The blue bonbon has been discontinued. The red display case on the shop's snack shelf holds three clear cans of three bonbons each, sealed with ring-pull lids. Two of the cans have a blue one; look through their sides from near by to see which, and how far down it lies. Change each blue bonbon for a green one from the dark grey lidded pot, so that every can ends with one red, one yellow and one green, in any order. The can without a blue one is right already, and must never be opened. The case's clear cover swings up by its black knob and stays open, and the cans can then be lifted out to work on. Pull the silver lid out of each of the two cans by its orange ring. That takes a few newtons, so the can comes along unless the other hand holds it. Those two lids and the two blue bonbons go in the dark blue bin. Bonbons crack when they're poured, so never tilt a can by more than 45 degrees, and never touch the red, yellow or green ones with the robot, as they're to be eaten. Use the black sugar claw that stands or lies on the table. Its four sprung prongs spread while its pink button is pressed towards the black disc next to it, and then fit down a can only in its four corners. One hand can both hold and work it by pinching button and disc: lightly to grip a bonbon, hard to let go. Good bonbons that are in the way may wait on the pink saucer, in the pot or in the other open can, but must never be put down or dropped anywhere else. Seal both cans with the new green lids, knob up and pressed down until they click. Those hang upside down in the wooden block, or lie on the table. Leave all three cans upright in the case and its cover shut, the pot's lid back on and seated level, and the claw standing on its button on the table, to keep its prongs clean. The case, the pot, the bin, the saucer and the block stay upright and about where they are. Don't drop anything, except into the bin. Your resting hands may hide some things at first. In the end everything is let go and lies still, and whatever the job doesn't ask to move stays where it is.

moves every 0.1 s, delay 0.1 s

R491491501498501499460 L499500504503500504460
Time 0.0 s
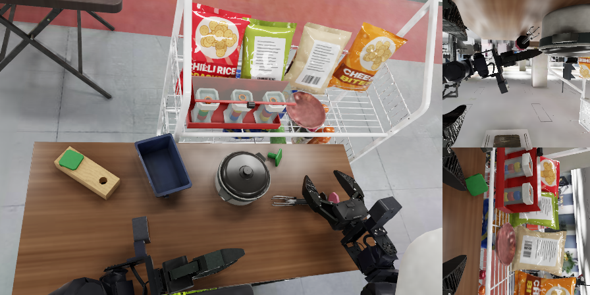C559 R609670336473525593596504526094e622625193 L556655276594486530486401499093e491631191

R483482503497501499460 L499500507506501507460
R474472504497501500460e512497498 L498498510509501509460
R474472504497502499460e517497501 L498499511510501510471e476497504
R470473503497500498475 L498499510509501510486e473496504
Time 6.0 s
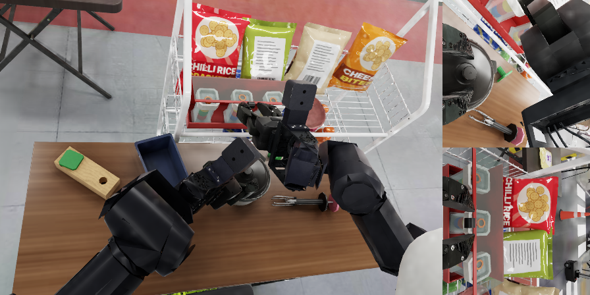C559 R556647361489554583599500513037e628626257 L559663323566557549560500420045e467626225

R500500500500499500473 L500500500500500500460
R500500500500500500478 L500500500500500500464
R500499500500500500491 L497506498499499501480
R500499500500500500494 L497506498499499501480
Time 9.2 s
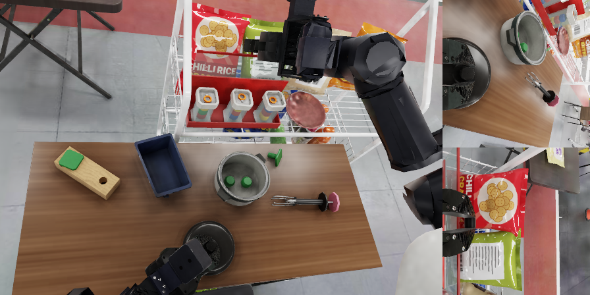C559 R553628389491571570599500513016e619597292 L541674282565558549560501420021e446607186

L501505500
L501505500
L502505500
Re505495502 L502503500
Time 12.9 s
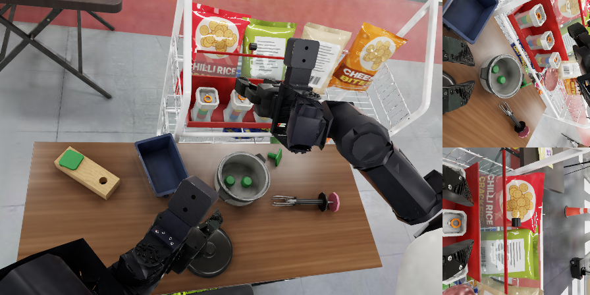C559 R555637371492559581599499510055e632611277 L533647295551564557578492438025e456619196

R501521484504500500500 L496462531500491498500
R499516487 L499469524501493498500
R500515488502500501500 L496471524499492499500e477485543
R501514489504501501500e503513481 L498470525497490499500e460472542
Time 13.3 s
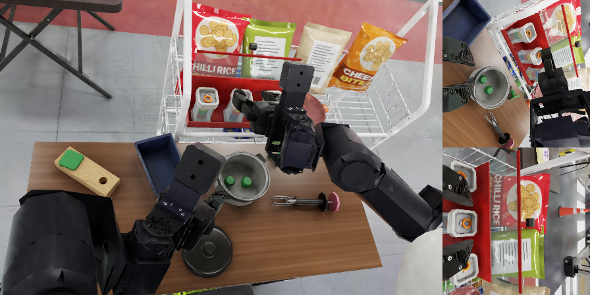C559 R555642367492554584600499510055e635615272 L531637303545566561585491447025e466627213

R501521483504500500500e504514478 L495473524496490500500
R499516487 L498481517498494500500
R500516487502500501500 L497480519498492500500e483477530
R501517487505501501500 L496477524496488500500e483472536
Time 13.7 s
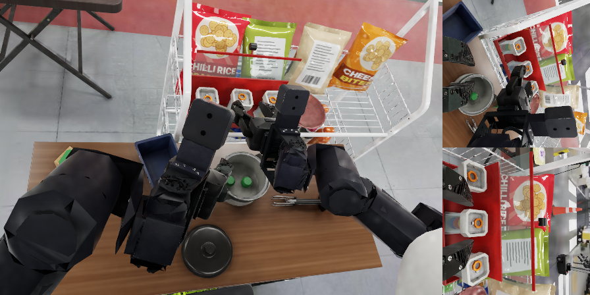C559 R556648363493548587600499508055e636620265 L530626313537568564591487461025e455617230

R500523483504500500500 L494475526496488501500
R500527489503500500500 L496476527495487500500
R502529497503500501500 L496475529495484499500e489461540
R501523498 L499482520497490500500e483462527
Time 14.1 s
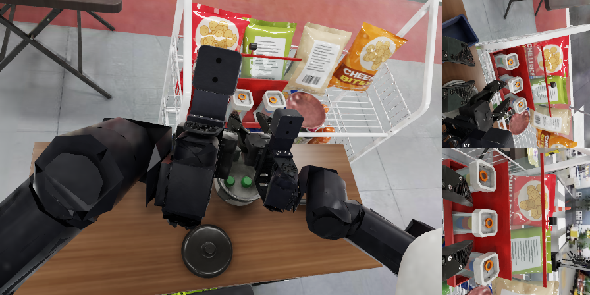C559 R556655360493541591600500508055e636622259 L528617323524573564597485481025e452607243

R500518505 L493488520497489502500
R498514515 L494490524495483500500
R500509512 L493494526494481501500e491443532
R501503504e495503498 L493499524494482501500
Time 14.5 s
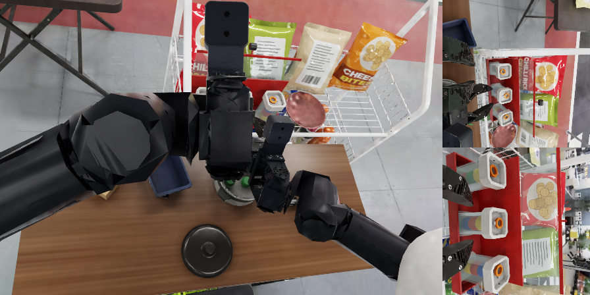C559 R556662362493541591600500508055e634624258 L526613331512578562599483502025e447590255

Re497503496 L493507522494482501500
L494511520494481501500e511460525
L497507511497489501500e506469516
L497505509498492501500
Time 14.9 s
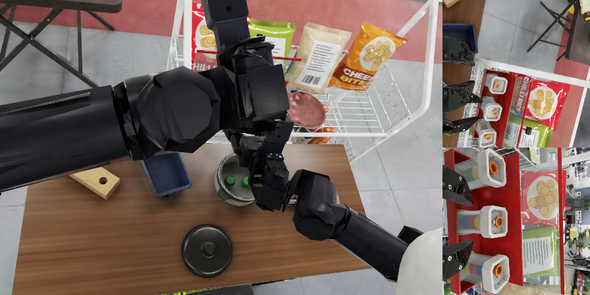C559 R556662363493541591600500507055e633624258 L524617339497583555595485528025e449575265

L497509509497490500500
L498512509497490500500
L499508506498492500500e509485510
L498506505498494500500e507485508
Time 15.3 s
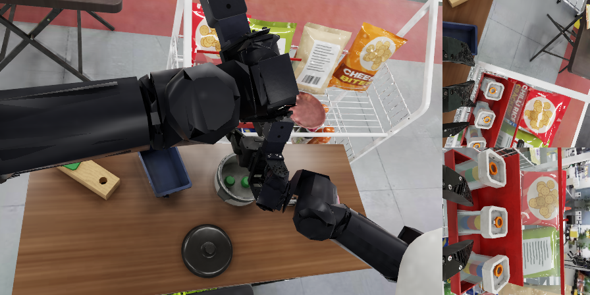C559 R556662363493541591600500508055e633624257 L523621342490585551591487540025e453570269

L498504505499495500500
L498505505499495500500
L499506504498495500500e508488507
L499507504498494500500e508483507
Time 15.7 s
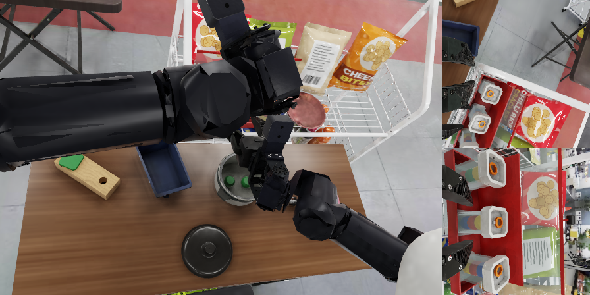C559 R556662363493541591600500508055e633624257 L522623344486587548588488547025e456567272

L498503505499495501500
L500501503
hold
hold
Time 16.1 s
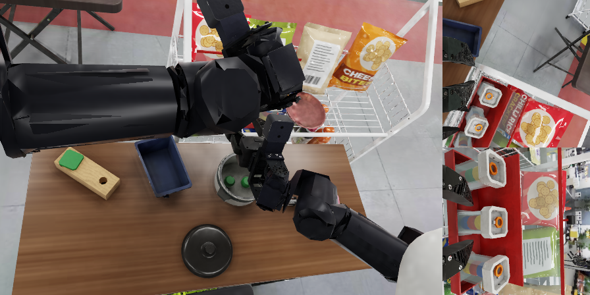C559 R556662363493541591600500508055e633624257 L522625345484588545585490551025e458563274

hold
hold
hold
hold
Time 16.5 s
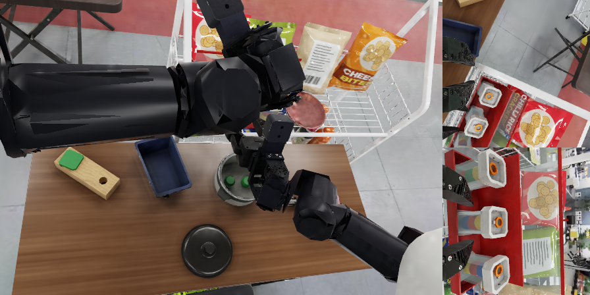C559 R556662363493541591600500508055e633624258 L522625345483588545585489551025e458563274

R499504509
R498506515
R501505516
R501503514501501500500
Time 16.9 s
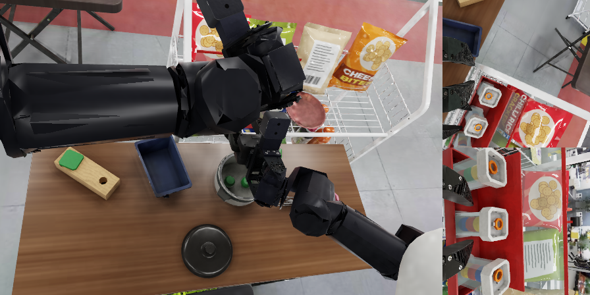C559 R555664366492541591600500508055e631624259 L522625345483588545585489551025e458563274

R501504512
R500503511
R501502509
R501501509
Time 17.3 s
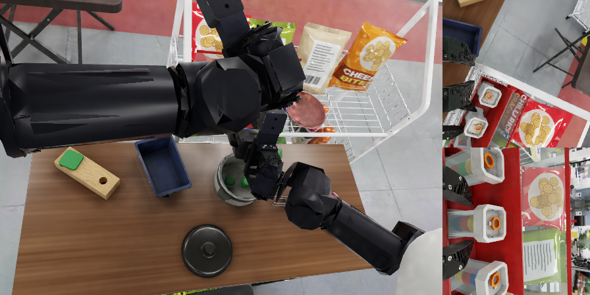C559 R555666369493541591600500508055e629624260 L522625345483588545585489551025e458563274

R501502509
R501502509
R501501507
R501499504
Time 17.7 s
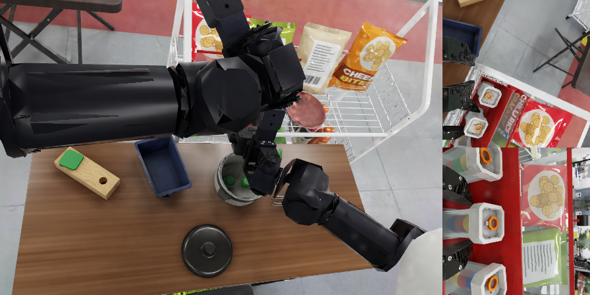C559 R555667372493541591600500508055e628624261 L522625345483588545585489551025e458563274

R501498502
R501499501
hold
hold
R501499501
R501499501
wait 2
R500500501500501499470
R500500501500501499470
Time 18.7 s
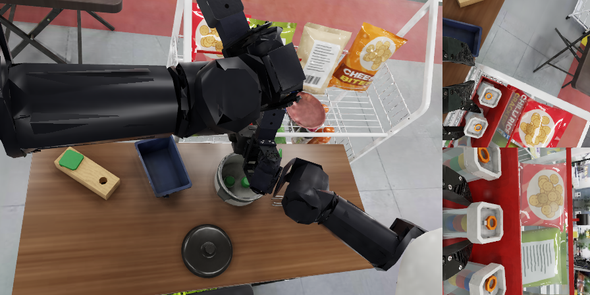C559 R555667373493541591600500508055e627624262 L522625345483588545585489551025e458563274

R499500500500500500476
R500501499500499500486
R500501499500499500486
R500501499500500500486
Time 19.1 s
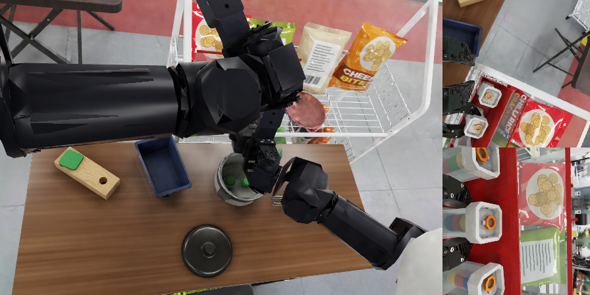C559 R555667373494541591600500507040e627624262 L522625345483588545585489551025e458563274

R499486499
R499470499
R499465502
R495470494503497498490 L508499501499504497500e500480501
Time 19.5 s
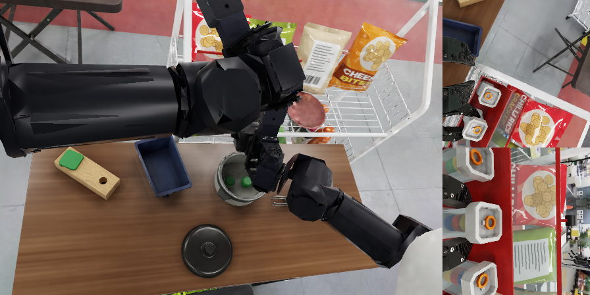C559 R555661373494541591600499507040e629623263 L522625345483588545585489551025e458563274

R490477482503494495490 L516498503498508495500e501476501
R485483473504492493490 L522492507498511495500
R484487472504492493490 L528494507497513493500
R489495480502494496490 L520495505498509495500
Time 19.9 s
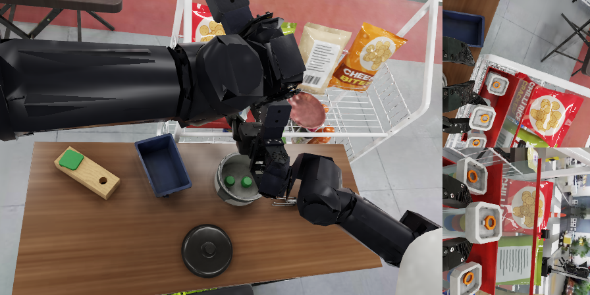C559 R552653367491538592599493513040e633621263 L528625346493590544589486543025e458557274

R491496484502495497490 L515497505499507496500
R493495484502495495490 L518500504498508496500
R491496482502495495490 L517500504498507496500
R493495487502496497490e502503494 L514500503499505496500
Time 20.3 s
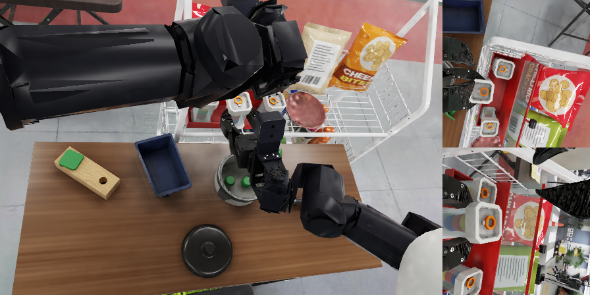C559 R548651359486536592597485521040e635621262 L537624348505591540593481531025e460557275

R494496490502497498490e501503495 L509504501499503497500
R495497491501498499490 L505507501
R495497492501498498490 L504508500
R497497493501498498490 L503508500
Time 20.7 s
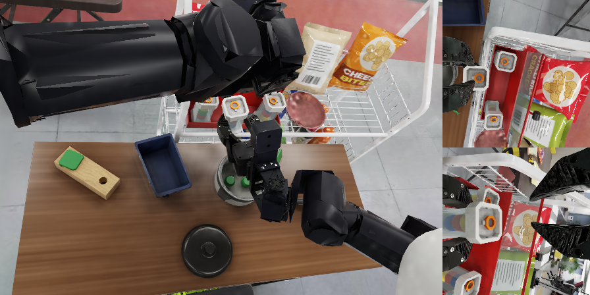C559 R546650355483535592595481525040e636621261 L540625348509592539594478528025e461558276

R497497493501498498490 L503509500
R497496494501498498490 L502509501
R497497495 L502507500
R498497498 L501504500
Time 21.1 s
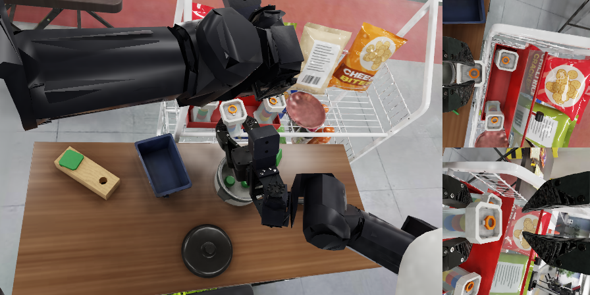C559 R545650352482535592594479527040e637621261 L540628349509592539594479528025e462559276

hold
hold
hold
hold
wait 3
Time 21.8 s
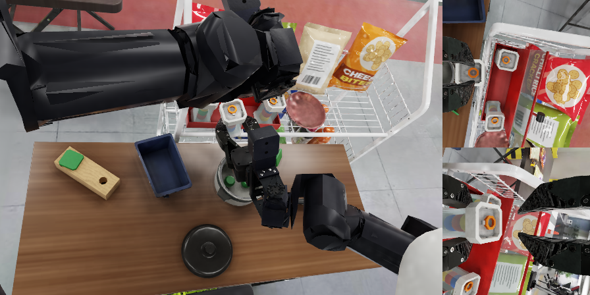C559 R544649352482535592594478527040e637621261 L541629349510592539594478528025e462559277

hold
L502507501
L503514501499501500500
L504519499
L503517499498501500500
L503515499
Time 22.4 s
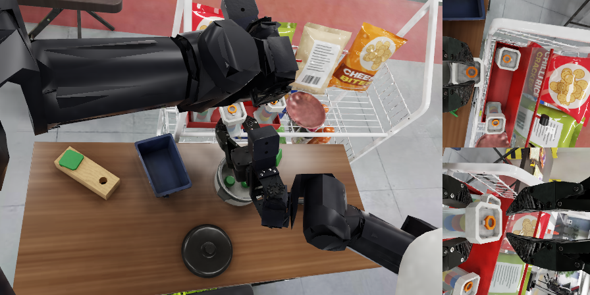C559 R544649352482535592594478527040e637621261 L542634349510592538594478527025e463561277

L502510500
L502509499
L502508500e502509500
L501508500e502510500
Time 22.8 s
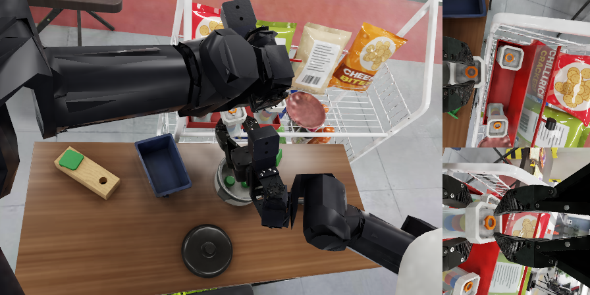C559 R544649352482535592594478527040e637621261 L543638349510592537594479527025e465563278

L502507500
L502506500
L503505499
L502503499
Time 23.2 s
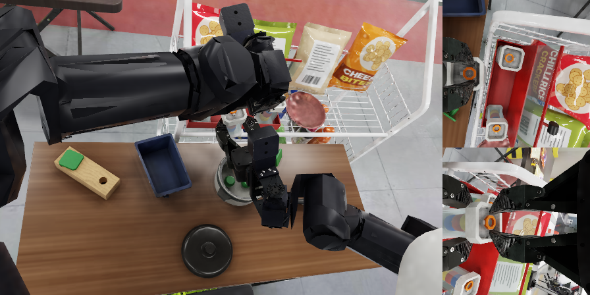C559 R545650352482535592594478527040e637621261 L543641350510592538594479527024e465566278

R499498500 L502502499
R499498500 L502502498
R499498500 L502502498
R498498500 L501502498
R498498500 L501502498
R499498500 L502502498
R499498500 L502502498
R498498500 L501502498
R498498500 L501502498
R498498500 L501502498
R498498500 L501502498
R498498500 L501502498
R499499500 L501502498499500500484
L501502498499500500484
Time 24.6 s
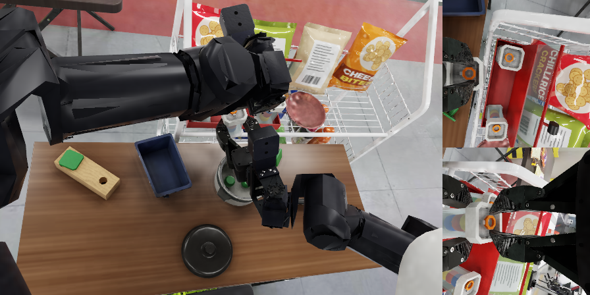C559 R545650352482535592594478527040e637621261 L543641350510592538594479527022e465566278

L502502498499500500488
L502502498499500500489
R499498500 L502502498500501500489
R499498500 L501501498500501500489
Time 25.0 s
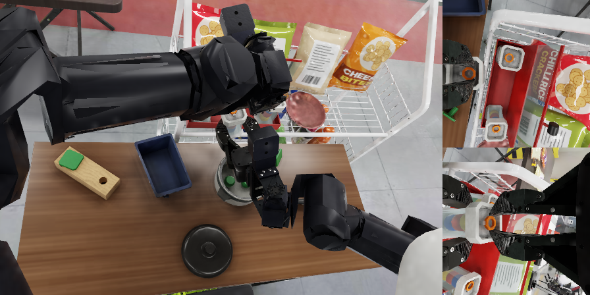C559 R545650352482535592594478527040e637621261 L543641350509592537594479528019e466566278

R499498500 L500495497
L499489497
L498480496
R503502501 L498473496
R504506501 L498465495
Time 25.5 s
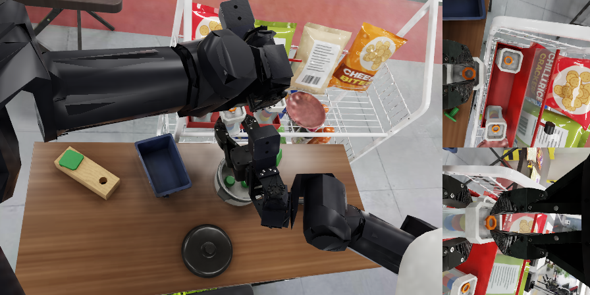C559 R543647351481533592594479527040e636621261 L541637349509592537594480528019e464564277

R505507501 L497461495
R504506500 L497474499
R504505500 L499488501
R504505500 L500498498
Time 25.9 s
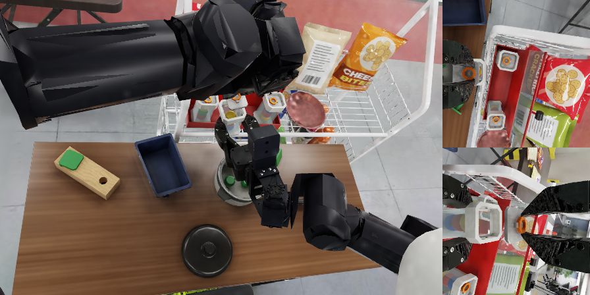C559 R543648352481534592594479527040e636621261 L540626348510592537594479527019e462559276

R504505500 L500498498
R504505500 L500498499
R503505500
R502504500 L500498499
R502503500
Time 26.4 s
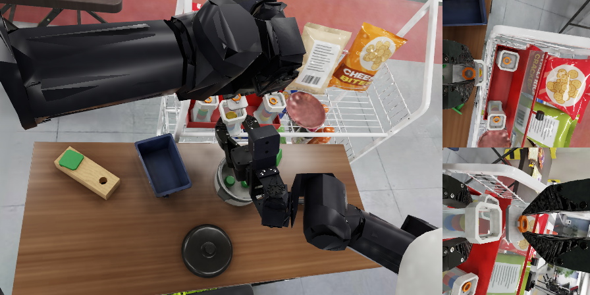C559 R544648352481534592594478527040e636621261 L540626348510592537594479527019e462559276

R501503500
R501502500
R501502500
R501502499
R501502499
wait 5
R504502508499502502490 L494498495
R508504516498504504490 L488496489500499500490
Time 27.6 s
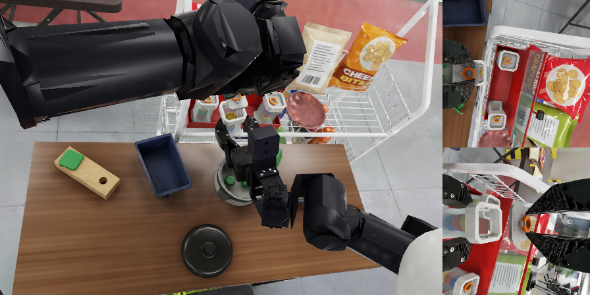C559 R544649352481534592594478527040e637621261 L540626348510592537594479527019e461559276

R513506526498507506490 L481495484
R515507532497509508490 L477496480501498500490
R510505521497506505490 L484498488
R510504521498506505490 L484504488
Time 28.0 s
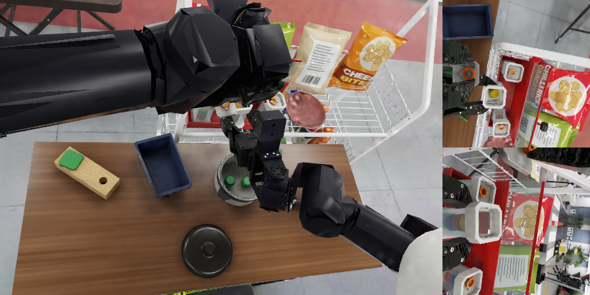C559 R549652360486536592597487520040e635622262 L534624341509592537594479528019e454559271

R511505528497507508490 L480510483501498501490
R510504522498506505490 L484510487
R509507519499505504490 L486516486
R507515519498505505490 L483521485
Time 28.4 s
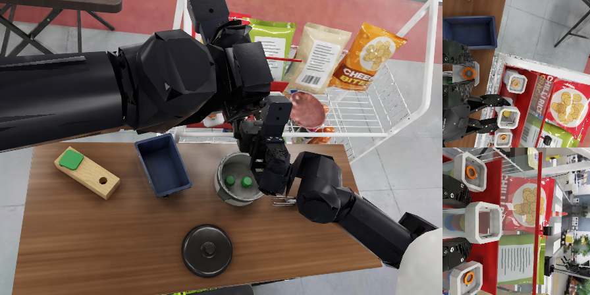C559 R553655369491539592599495512040e631622263 L527626336508592539593479529019e447560266

R508522514499504503490 L480530482500498500490
R503525506 L482532483
R500525500 L484533484
R499523498 L485533485499498501490
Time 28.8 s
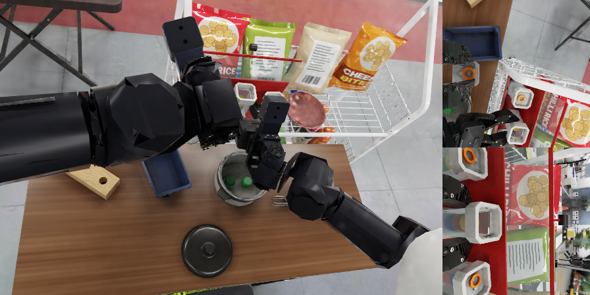C559 R555663374493540592600499508040e628624262 L520636330507591540593479530019e442564259

R499512500 L486534485
R499504500 L488534485
R499502499 L491523490
R499502499 L494520493
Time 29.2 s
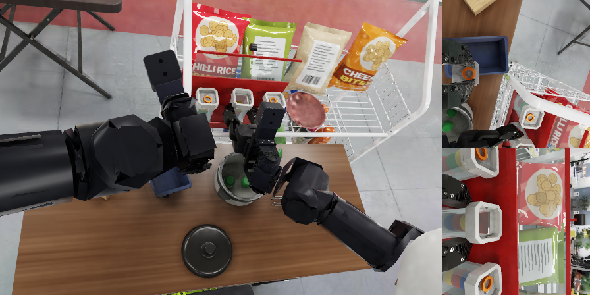C559 R555667374494540592600499507040e627624261 L515647325506592540593480532019e439568255

R499501499 L495519495501499500490
R499501499 L494521493
R499502499 L496517494
R499502499 L498514496
